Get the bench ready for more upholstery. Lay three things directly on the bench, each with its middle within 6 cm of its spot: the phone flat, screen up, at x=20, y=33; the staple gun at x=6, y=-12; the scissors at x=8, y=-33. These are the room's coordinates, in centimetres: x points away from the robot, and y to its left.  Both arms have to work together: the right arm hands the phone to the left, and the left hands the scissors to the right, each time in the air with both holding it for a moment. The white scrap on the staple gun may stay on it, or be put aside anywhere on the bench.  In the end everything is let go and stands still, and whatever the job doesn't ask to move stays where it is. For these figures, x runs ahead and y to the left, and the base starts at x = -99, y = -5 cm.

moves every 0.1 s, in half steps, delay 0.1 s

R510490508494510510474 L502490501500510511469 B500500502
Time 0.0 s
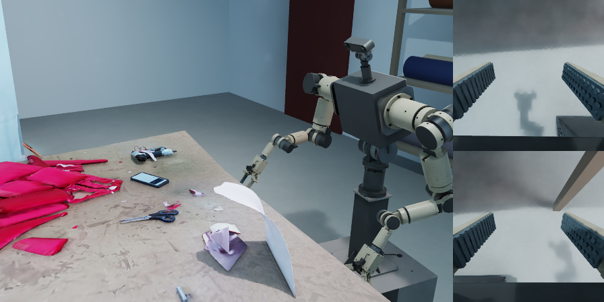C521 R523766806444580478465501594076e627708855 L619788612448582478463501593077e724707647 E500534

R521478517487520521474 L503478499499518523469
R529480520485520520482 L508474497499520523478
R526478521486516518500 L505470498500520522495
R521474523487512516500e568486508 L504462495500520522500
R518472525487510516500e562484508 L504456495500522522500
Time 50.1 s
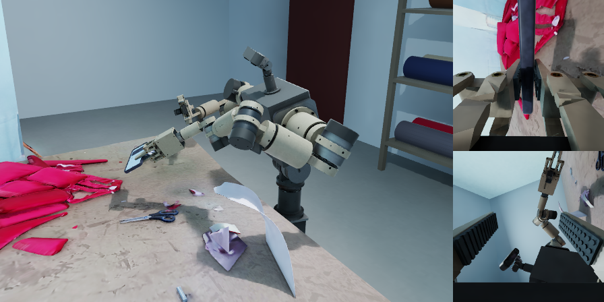C521 R452638735502477403532592478072e497663858 L415667638416554505554582519013e519602586 E492558

L564598219496414471490e503506464
L595584256494420472490e502508470
L605566307493434476490e501508476
L593544366494452480490e502506480
L558522426494472489490e500504490
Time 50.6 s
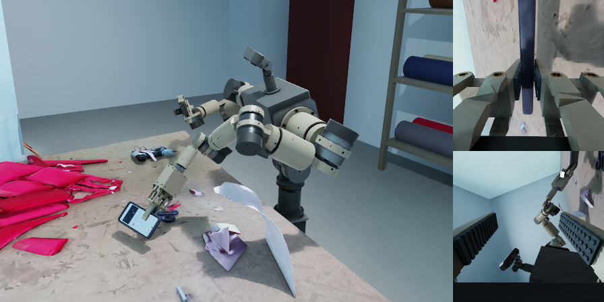C521 R452638735502477403532592478072e497663858 L437690572451570449545571554013e520604577 E492558

L519508475499492496490e500502498
hold
hold
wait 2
L500512500
L500524500498500502490
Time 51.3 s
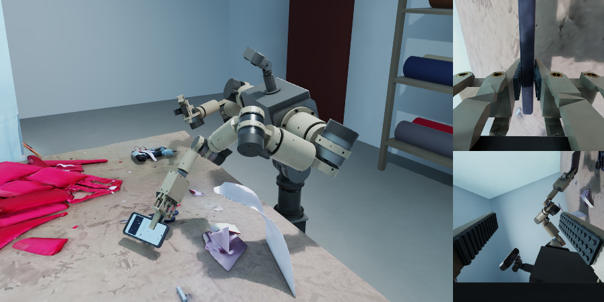C521 R452638734502477403532592478072e497663858 L442693565458571444543570557013e520605576 E492558

L500528500
L500528502
L500528502
L502516500500500500519
L502504502500500500519
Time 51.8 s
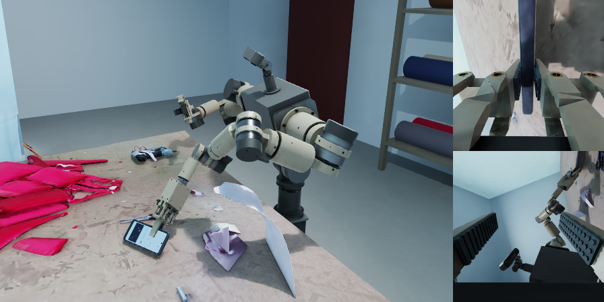C521 R452638734502477403532592478072e497663858 L442699565457571443543571556014e518609577 E492558

L498504512500500500534
L496510522500500500521
L497512526500500500512
L497510526
L497510526
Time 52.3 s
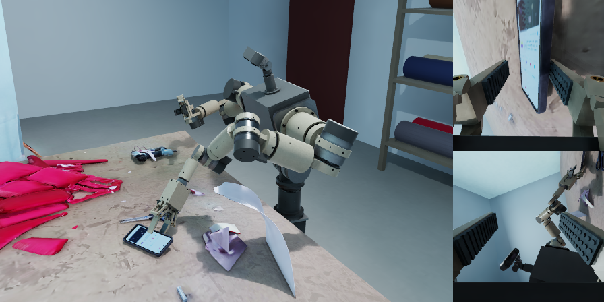C521 R452638734502477403532592478072e497663857 L441701570457570443543571556049e517611581 E492558

L497510526
L496508518
L505504517
L514502521
L516500522
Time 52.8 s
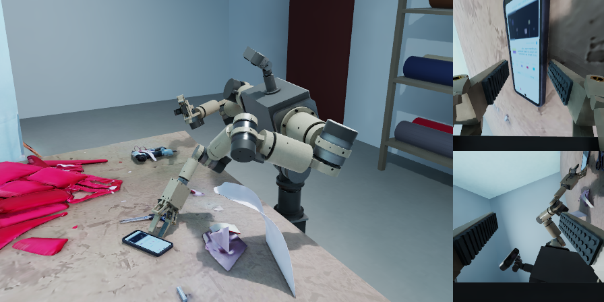C521 R452638734502477403532592478072e497663857 L442703576457570443542571556049e516612586 E492558

L516498524
L507500514
L506464509
L510428512
L506422511
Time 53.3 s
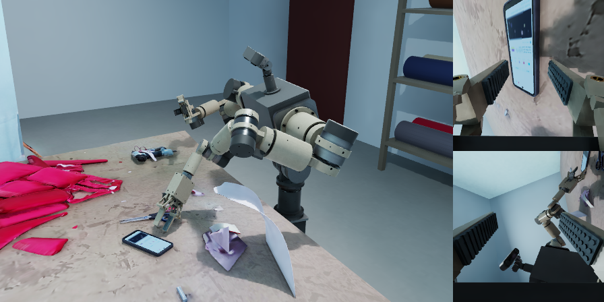C521 R452638734502477403532592478072e497663857 L445697580458570443543571556049e517608587 E492558

L504426509
L501458504
L500490502
hold
hold
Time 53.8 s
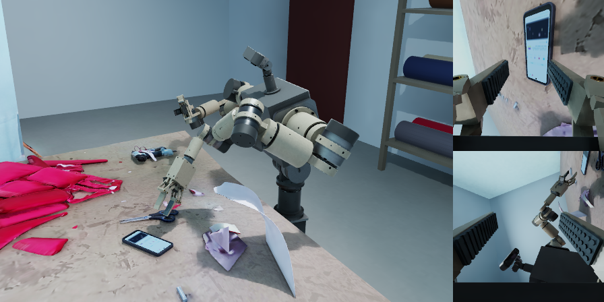C521 R452638734502477403532592478072e497662858 L445686582457570443543571556049e520601587 E492558

hold
R495508503502502502500e504498503
R485526515509508508500e512488511
R469548530519514516500e522472521
R457570548528520522500e529456528
R449590567537522528500e536438532
R447604587548520535500e534422532
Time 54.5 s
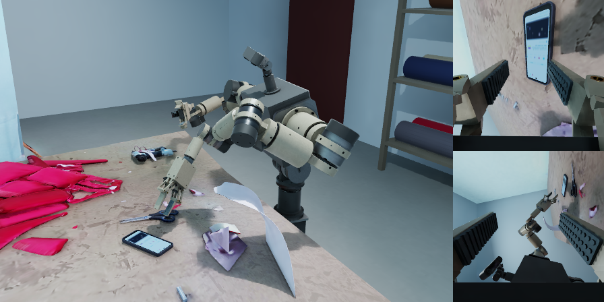C521 R443653745490497401512599496072e502652863 L446686582457570443542571556049e520601587 E492558

R447610605559516541500e531406529
R451610625569508543500e522390521
R456602640575498544500e510378510
R461588649580486545500e495372495
R464572652585472542500e478368479
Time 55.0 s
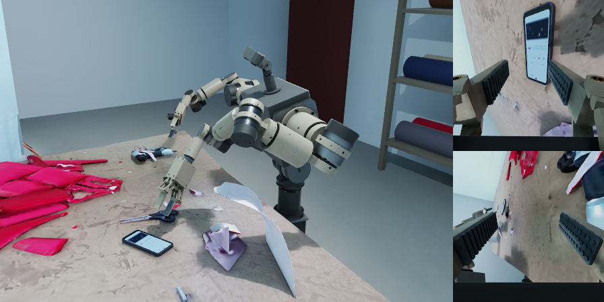C521 R431680777477547415474581552072e507626867 L445686582457570443543571556049e520601587 E492558

R461550647586460540500e458370465
R460536633583450532500e442382447
R454516613580440527500e426396432
R448506585576430520500e414412419
R442502556569426512500e404434409
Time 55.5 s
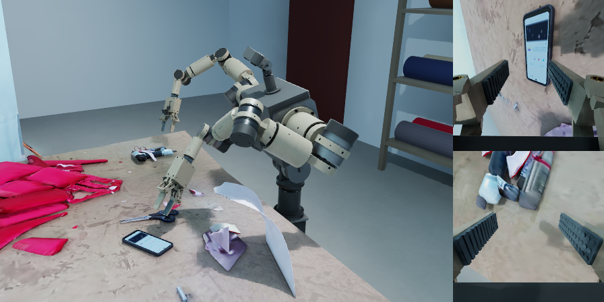C521 R418690816482594469420504559072e491594851 L445686583457570443543571556049e519601587 E492558

R440502527562424506500e403456403
R439506500553424501500e408476402
R441516478546426497500e411494404
R451524461538432495500e423508409
R461528453530440492500e433516417
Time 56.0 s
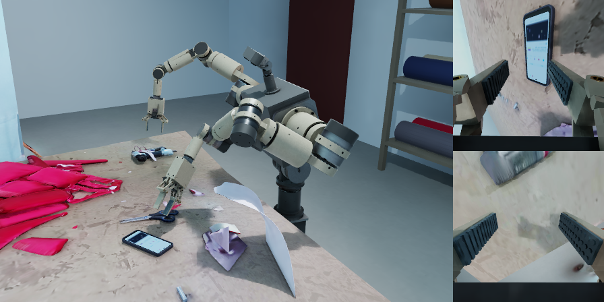C521 R403692817488599506401489494072e469586829 L445686582457570443543571556049e519601587 E492558

R469530453524448491500e445522430
R476528456516458491500e458524445
R484524466509472494500e472518459
R494516480507484497500e486510477
R499504494502494498500e495504493
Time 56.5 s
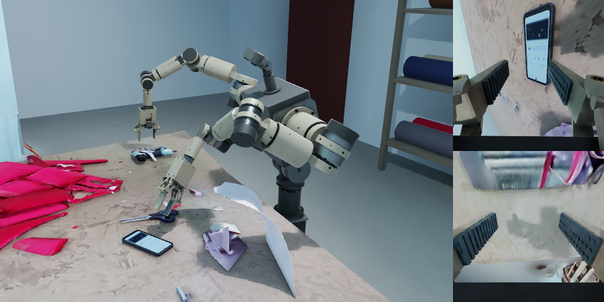C521 R396699805490598519412500453072e456590812 L445686582457570443542571556049e520601587 E492558

hold
hold
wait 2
R500524500e493510496
R498566500e479532494
R502572500e479536494
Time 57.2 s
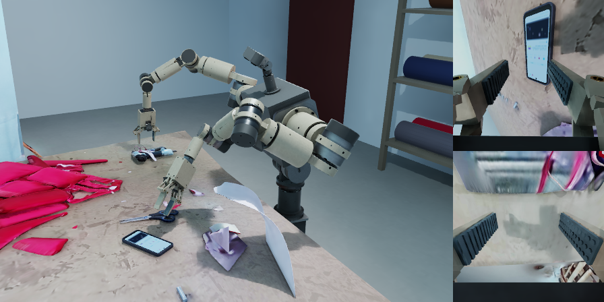C521 R395706805489598519412500453072e454592811 L446686582457570443542571556049e520601587 E492558

R504534501e490516498
R502506502
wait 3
R500502500
R500504500
R500504500
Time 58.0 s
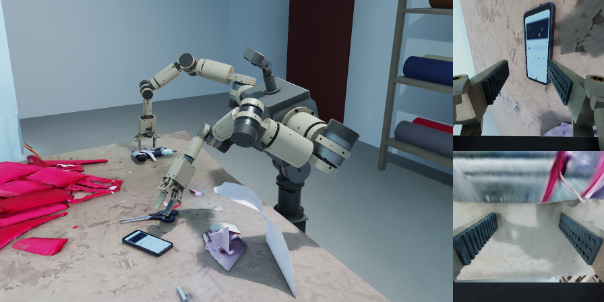C521 R395711805490598519412500453072e452596810 L446686582457570443542571556049e520601587 E492558

R500504500
R500506500
R500506500
R500504500
R500500500
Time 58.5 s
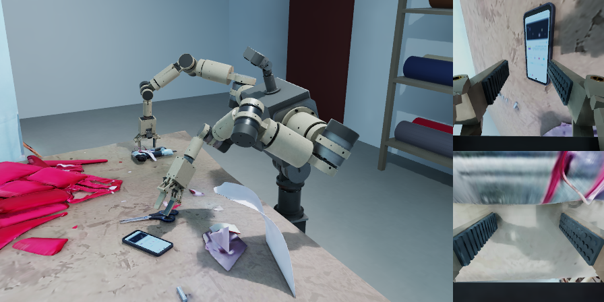C521 R395712805490598519412500453074e452597810 L445686582457570443543571556049e520601587 E492558

hold
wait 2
R506500489
R511500478
R513500476
R513498476500502500500
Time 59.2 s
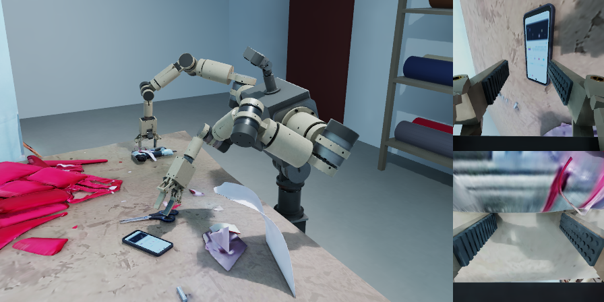C521 R397712802490598519411500453074e452596809 L445686582457570443543571556049e519601587 E492558

R513498476
R513500476
R513500476
R511498476498502500500
R507498483
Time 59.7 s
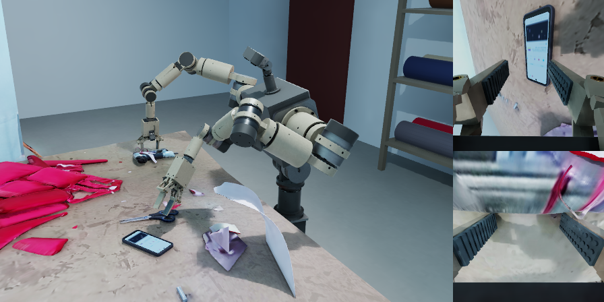C521 R401711796491598519411500455074e453594805 L445686583457570444543571556049e519601587 E492558

R507500483
R511500478
R513500474500502500500
R513500474500504500500
R511500476
